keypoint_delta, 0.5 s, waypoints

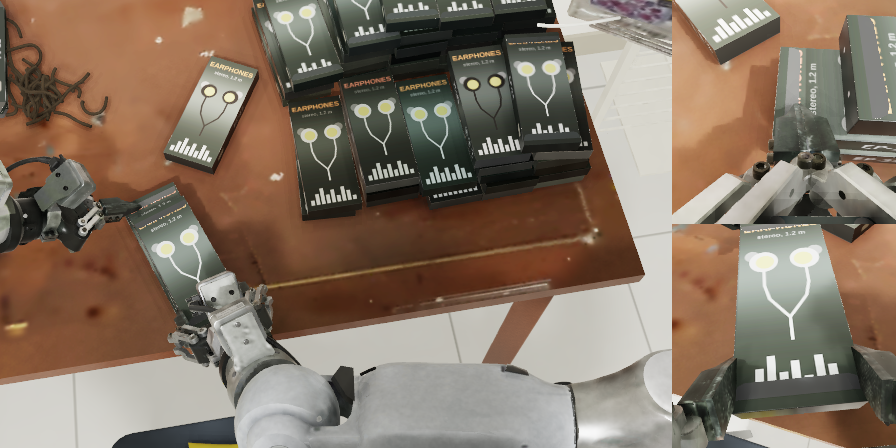R -154 1000 369, -38 67 64, 86 0 51, 69. L -255 1015 499, 65 64 41, 53 0 -84, 0. Camera 1062, 0 91 42, 100 0 0

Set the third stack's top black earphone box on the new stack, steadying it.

R498512501507500503495500496 L500500500500500500500500500
